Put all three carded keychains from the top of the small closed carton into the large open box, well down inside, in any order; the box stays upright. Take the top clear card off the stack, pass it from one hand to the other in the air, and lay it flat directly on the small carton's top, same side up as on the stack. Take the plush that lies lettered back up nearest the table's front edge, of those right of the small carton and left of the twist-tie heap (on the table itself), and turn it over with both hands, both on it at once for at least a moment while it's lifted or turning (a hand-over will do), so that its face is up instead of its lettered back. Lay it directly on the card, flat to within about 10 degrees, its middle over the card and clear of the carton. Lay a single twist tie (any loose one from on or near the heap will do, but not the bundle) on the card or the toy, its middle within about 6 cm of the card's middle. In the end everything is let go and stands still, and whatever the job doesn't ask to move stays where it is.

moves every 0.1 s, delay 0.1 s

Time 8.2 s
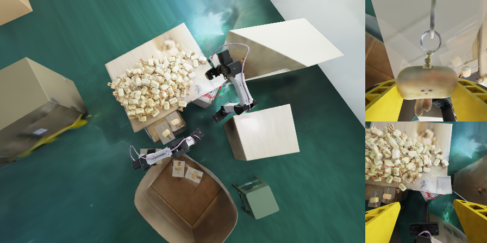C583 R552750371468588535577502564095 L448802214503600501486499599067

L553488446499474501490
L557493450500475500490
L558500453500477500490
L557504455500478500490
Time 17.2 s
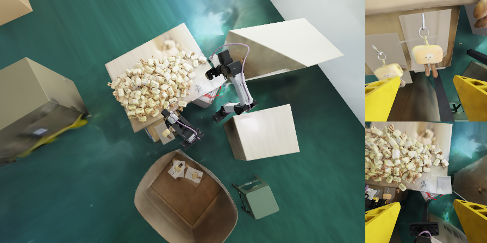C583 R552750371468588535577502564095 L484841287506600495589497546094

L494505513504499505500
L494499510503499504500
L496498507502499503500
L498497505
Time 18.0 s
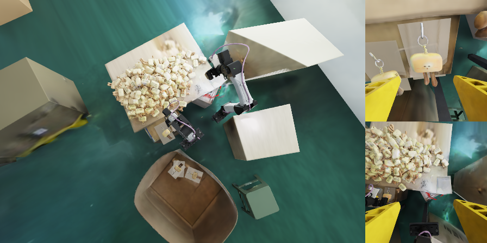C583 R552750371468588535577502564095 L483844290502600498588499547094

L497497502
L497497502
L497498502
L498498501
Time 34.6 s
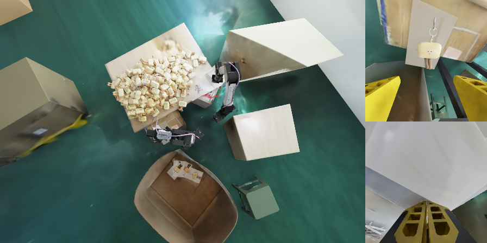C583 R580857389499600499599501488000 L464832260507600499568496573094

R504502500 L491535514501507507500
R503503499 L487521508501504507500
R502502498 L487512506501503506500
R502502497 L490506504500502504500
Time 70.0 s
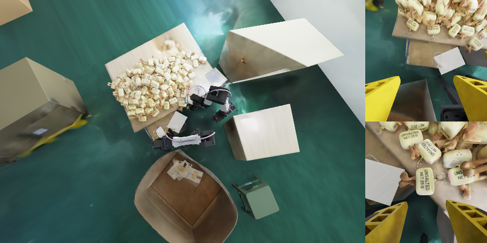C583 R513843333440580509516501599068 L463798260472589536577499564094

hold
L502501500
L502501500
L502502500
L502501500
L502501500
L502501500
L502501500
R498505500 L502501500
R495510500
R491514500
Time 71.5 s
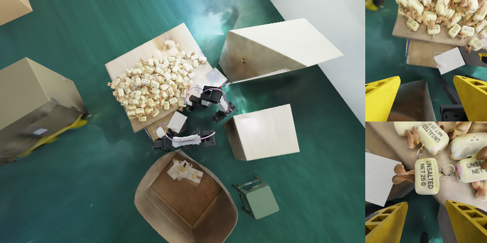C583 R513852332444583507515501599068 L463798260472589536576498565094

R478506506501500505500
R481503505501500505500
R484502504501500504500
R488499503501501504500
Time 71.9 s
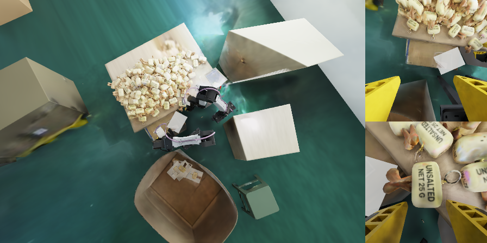C583 R508856333443582508515501599068 L463798260472589536576498565094

R489497503501501503500
R490495503501501503493
R491496503501500503493
R493496502500500503486
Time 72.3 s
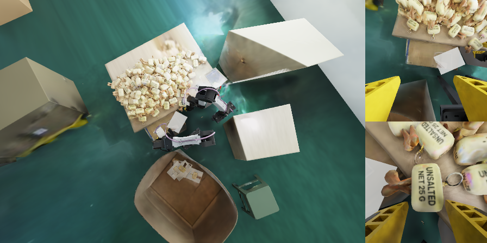C583 R507857333442581508515501599063 L463798260472589536576498565094

R493496502500500503486
R494497502500500502486
R495498502501501502486
R497499501500500501486
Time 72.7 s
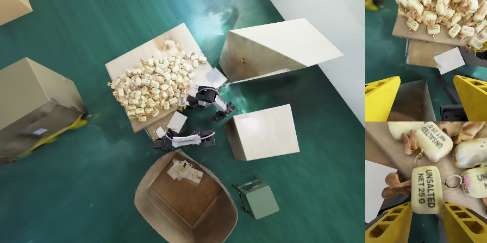C583 R506856333441580508515501599046 L463798260472589536576498565094

R499499501500500500488
R500500500500500500490
R500500500500500500493
R501500500500500500493
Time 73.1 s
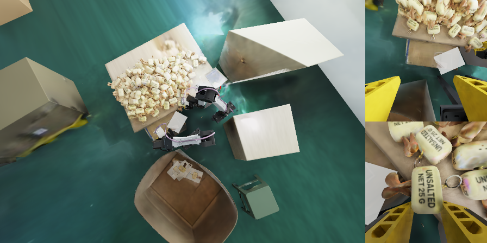C583 R505856333440580509515501599044 L463798260472589536576498565094

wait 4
R501494499
R502489498
R504477496 L491502509504499502500
R504466496499500500490 L482503517509497504500
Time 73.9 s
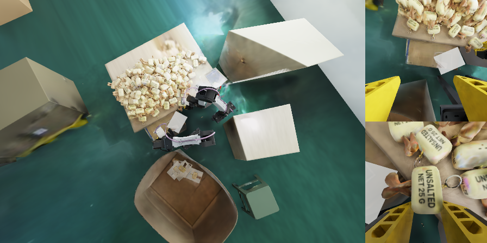C583 R506855333441580509515501599044 L463798260471589536576498565094

R499460496494502498490 L472504532516495506500
R497462495489503495490 L465502544523495508500
R494470495479505491490 L462497558530495509500
R490475494471506488490 L460492565535495509500
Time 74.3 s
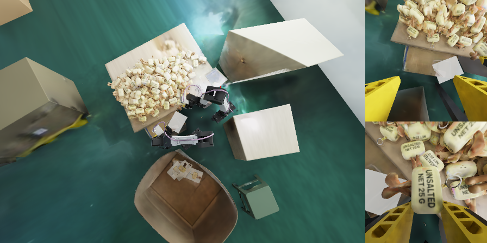C583 R504843333438578508516503599044 L459801266468585543574494567094

R488479495462509484490 L467486571539497507500
R488479494455511482490 L474480574541500505500
R491473491449513480490 L488473573542504502500
R496471489444514478490 L499468573542508500500
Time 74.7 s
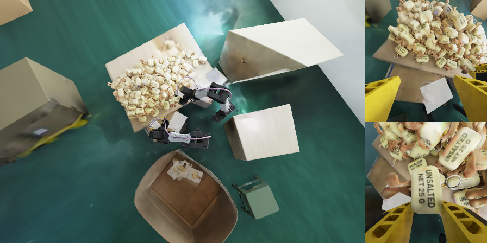C583 R493832337443581492526527593044 L452804285464567565571474566094

R503463487441516476490 L515465568541513496500
R506452486440517477490 L526463565539517493500
R508438487439519477490 L540462557536521491500
R509429489438520478490 L549462552533524490500
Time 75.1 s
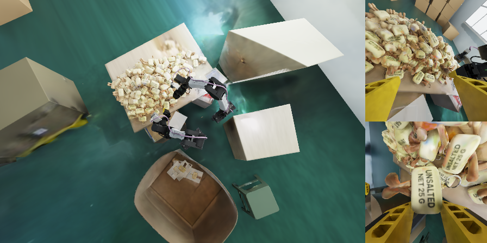C583 R485818342450576459548564560044 L458800308478539589571444542094

R511427491441519479490 L553464546528525490500
R512427491443518480490 L553466543524524491500
R512436490450515483490 L544470539519520495500
R511443490456513485490 L537474536515516497500
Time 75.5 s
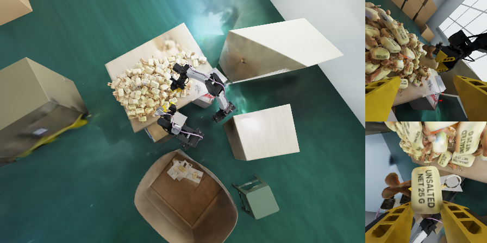C583 R483798346448558437565574516044 L474795323503518598566426511094

R510461488468509489490 L522478531512509500500
R509475488477505492490 L513482527509504502500
R507485489485502494490 L502485518507500504500
R505488492489501496490 L496486512506499505500
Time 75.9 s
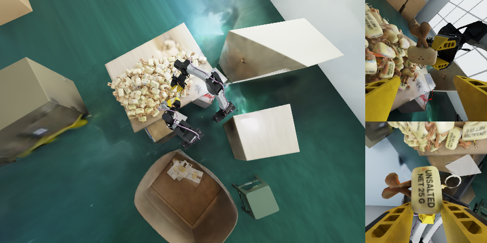C583 R485788345447547429572569492044 L483793332516510598562421498094

R503490494491501498490 L494487507505499506500
R503491495492501499490 L495490506504499505500
R503493496493501499490 L497491505504499505500
R502495498496501499490 L497491505504500505500
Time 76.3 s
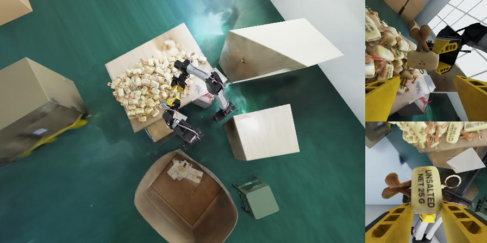C583 R485787343448544427573567488044 L482791333515508599562422497094

R501497499 L498493504503500504500
L499495503502500503500
L500498501
hold
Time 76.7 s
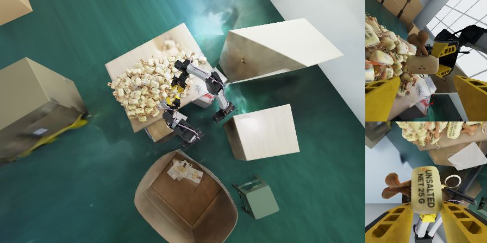C583 R486786343447542426573566485044 L482789334515506599565424495094

hold
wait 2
L500502501
L499503501
L498504503
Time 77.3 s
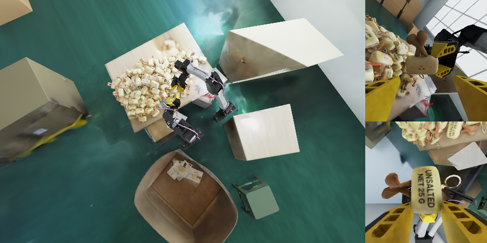C583 R486786343447542426574566485044 L482789335515506599565424495094

L497503505
L498503510
L498502513
L500502517
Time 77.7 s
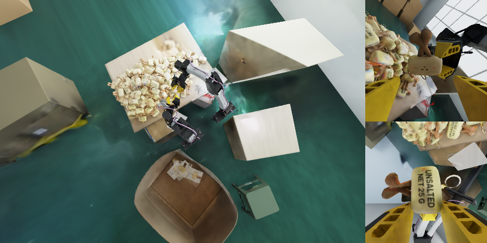C583 R485786343447542426573566485044 L481791337515506599565424495094

L500501518
L500501518
L500501517
L499500514
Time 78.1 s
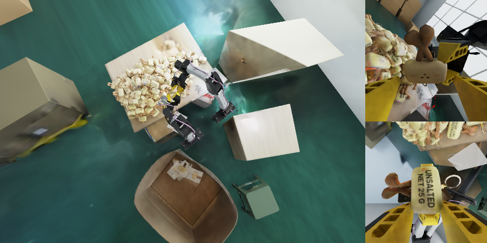C583 R485786343447542426573566485044 L482792343516506598566425494094

L499500512
L499500507
L499501504
L499501501499499498493
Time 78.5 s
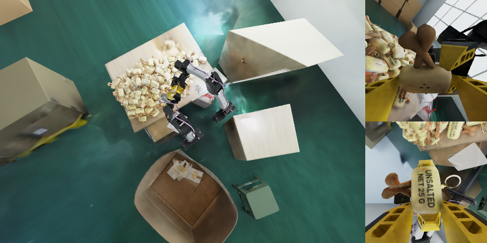C583 R485786343447542426573567485044 L482792346516506599567426494094

L499501500499500498493
L499501500499500498486
L499501500499500498486
L500502500499500498486
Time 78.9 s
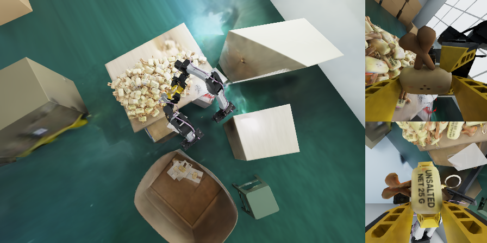C583 R485786343447542426573566485044 L482792346515506599567426495079

L500501500499500499486
L500501500500500499486
L500501499500500499486
L500501499500500499488
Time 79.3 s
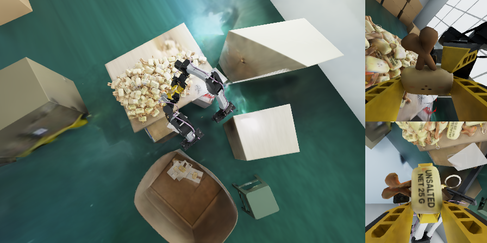C583 R485786343447542426573566485044 L482792347514506599566425495071

L500501499500500500493
L500500499500500500493
L500500500500500500493
hold
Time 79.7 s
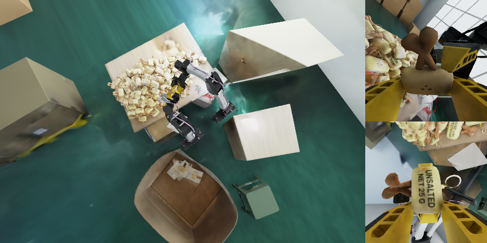C583 R485786343447542426574566485044 L482792347514506599566425495071

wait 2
R500499500500499500527
R500500500500499500527
R500500500500500500518
hold
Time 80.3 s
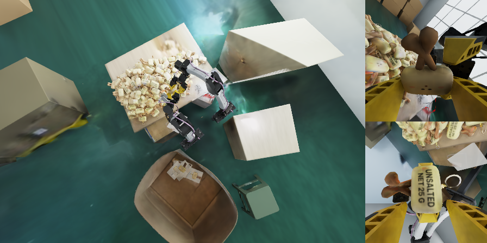C583 R486786343448542426573566486070 L482792347515506599565425495071

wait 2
R505501507502499501500 L498501492499500500490
R511503513504498501500 L496502484499499499490
R521511519511494503500 L493511477494496496490
R528522522516491505500 L490517472491493493490
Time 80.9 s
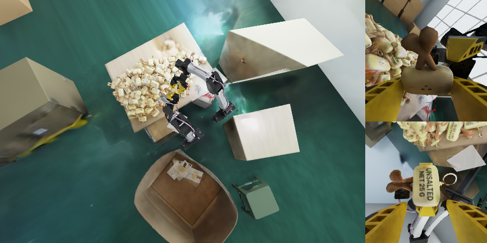C583 R487785345447544427572568489070 L481793345513508599564423497071

R539538521526484506493 L487529471484488488490
R547549520533478508493 L485540471478484484490
R556557518541471508486 L485558468469479480490
R558557520547465511490 L486571465462475477490
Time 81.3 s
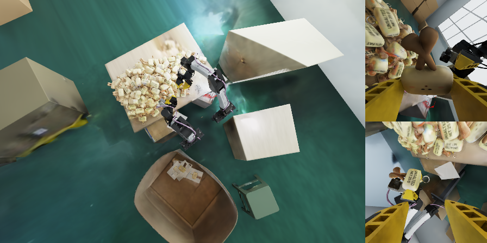C583 R499795352453557432568572514061 L476802337503522598553417517071

R560555523550460511488 L493579455456474477490
R561555525551457510492 L500581446453475478490
R564555527548454506488 L508574436451477480490
R567553527546452502492 L514566429450480482490
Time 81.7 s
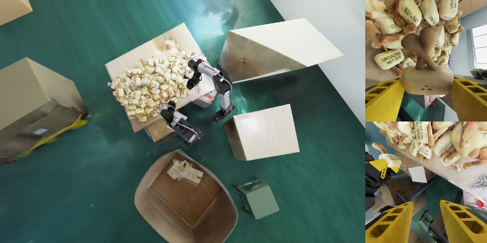C583 R519810356468580449547560564045 L474823325490560580525424560071

R566549527543451497489 L521554422449484485490
R567547525540451494493 L525544417449486486490
R558545523533456492492 L528535418452490488490
R551545522528461491495 L530530420455492489490
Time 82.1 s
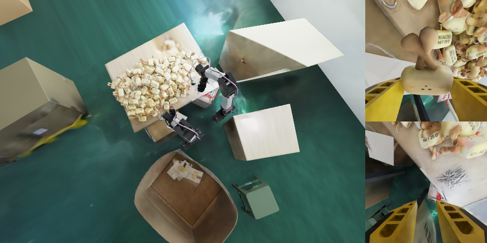C583 R541824359487595473511529595032 L479839305492590542504458591071

R536543519521470492500 L527528432463495490490
R526540516517477494500 L525529441468497491490
R513534514512485497500 L520531457477498493490
R507533511507491498500 L514529470484499496490
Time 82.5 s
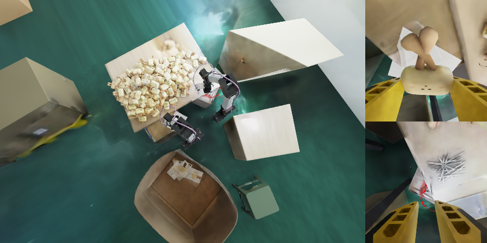C583 R553836363499600490484510598029 L485848288499599510497490599071

R504526506503495498500 L509525481491499499490
R504519501500498498500 L505521488495499500490
R505512498 L504515492496499501490
R505510496 L504511493497499500490
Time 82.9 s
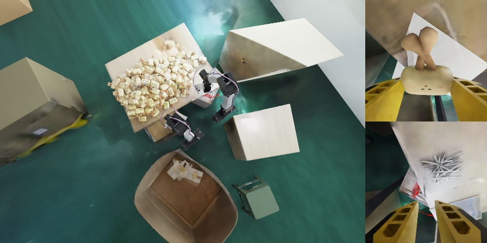C583 R553840366499600496479504598029 L487856283501600502497498600071

R506510494498500497500 L504506492497499500490
R506510493497500497500 L505503492497499499490
R506509493498500497500 L506502492496499499520
R504506495 L506502492496499499520
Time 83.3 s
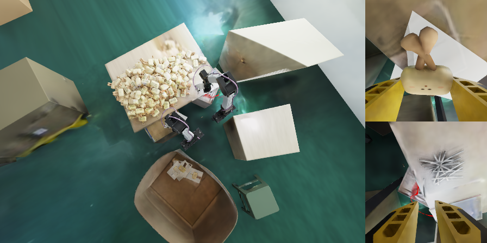C583 R553842366500600496479504598029 L487858284501600502496498600073

R502503497 L506502491496500499514
L508501490496500498500
L508501490496500497500
L508501491496500497500
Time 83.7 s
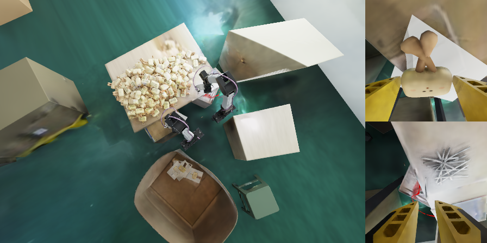C583 R554843365501600495479505598029 L486858284499600502496498600090

L506500493497500498500
L505500495
L503500497
hold
